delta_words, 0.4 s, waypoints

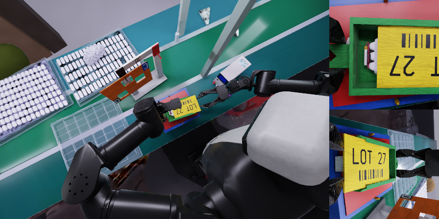R 212 772 196, -86 43 -28, -31 1 95, 45. L -11 795 121, 19 98 6, 32 0 -95, 38. Camera 927, 0 98 19, 100 0 0

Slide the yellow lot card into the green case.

R left 22 up 2 near 8 tipaway 0 open 1 L right 0 close 38
